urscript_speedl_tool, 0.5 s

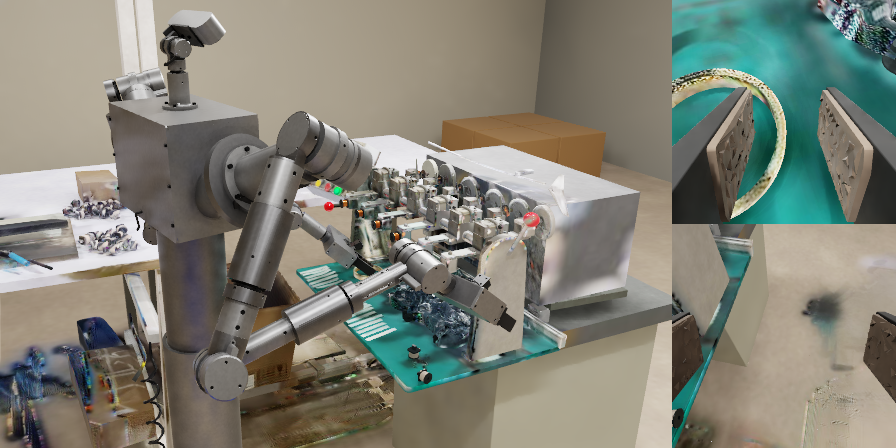R 304 615 1163, 64 62 44, 58 -2 -81, 78. L 98 803 1813, 76 64 8, 11 0 -99, 30. Camera 843, 0 34 94, 100 0 0

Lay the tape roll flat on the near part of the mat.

speedl(in_tool([0.000, 0.000, 0.000, 0.00, 0.00, 0.00]), a=5) # right
rq_move(0) # right
speedl(in_tool([-0.011, -0.002, 0.012, 0.00, 0.00, 0.00]), a=5) # left
rq_move(157) # left
